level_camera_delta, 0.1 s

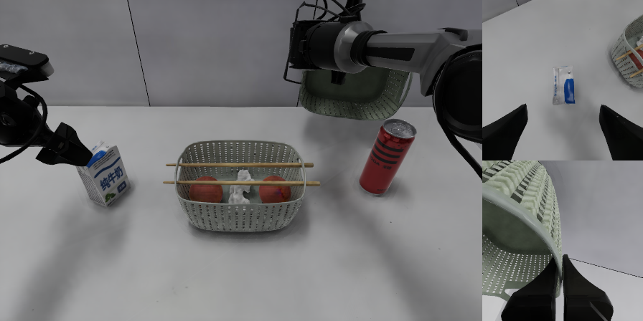R 232 224 582, 61 26 75, 6 -96 29, 4. L -265 293 340, 24 87 43, 88 0 -48, 85. Camera 446, 1 68 73, 100 -2 0

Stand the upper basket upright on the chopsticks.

R503484491503510527496 L500500500500500500499
